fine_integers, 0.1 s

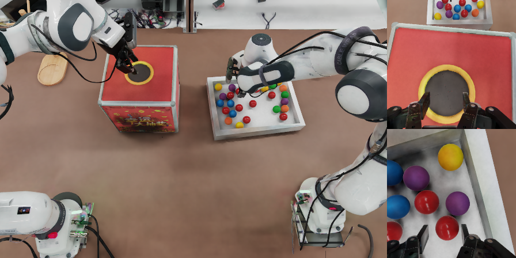R 513 -281 53, 1 0 -100, 97 -25 1, 51. L 484 181 329, 1 -34 -94, -100 -2 0, 51. Camera -73 23 1027, 38 -5 -92, -9 -100 2
51338,-28137,5288,24780,19214,135,5056,48388,18063,32880,20498,-20163,3601,5138

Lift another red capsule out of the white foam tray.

51703,-28030,5048,24846,19214,144,4986,48388,18063,32880,20484,-20172,3587,5178
